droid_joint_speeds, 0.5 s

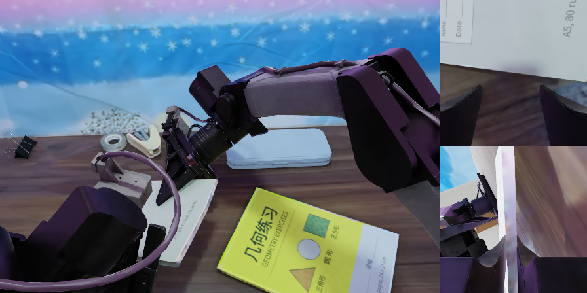R joints 38 147 118 -40 -61 29, 301 126 59, -40 79 -46, 11 -45 -89, 8. L joints -57 52 20 -18 -28 -30, 173 160 53, 70 -21 -68, -29 -96 0, 66. Camera -110 38 532, 75 -1 -66, -2 -100 0

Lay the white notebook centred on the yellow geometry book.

[0.00, -0.03, 0.04, -0.01, -0.03, 0.01, 1.00, 0.00, 0.00, 0.00, 0.00, 0.00, 0.00, 0.24]
